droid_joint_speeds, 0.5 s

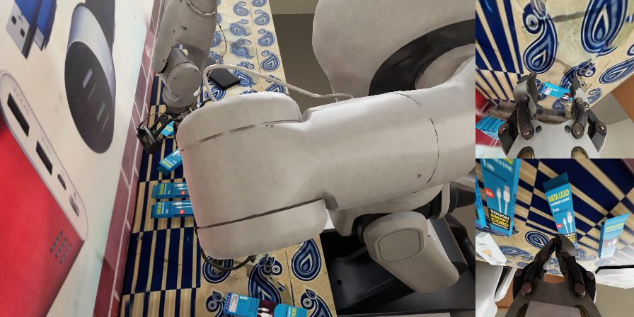R joints -161 66 128 -94 34 23 39, 383 -169 56, 1 -1 -100, 48 -88 1, 0. L joints 158 69 -121 -114 3 8 -33, 273 164 53, 1 0 -100, -98 -19 -1, 60. Camera 288 519 797, -4 -65 -76, -100 5 0

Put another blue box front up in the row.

[0.03, -0.01, -0.07, 0.01, -0.14, -0.20, 0.03, 0.57, 0.00, 0.00, 0.00, 0.00, 0.00, 0.00, 0.00, 0.49]
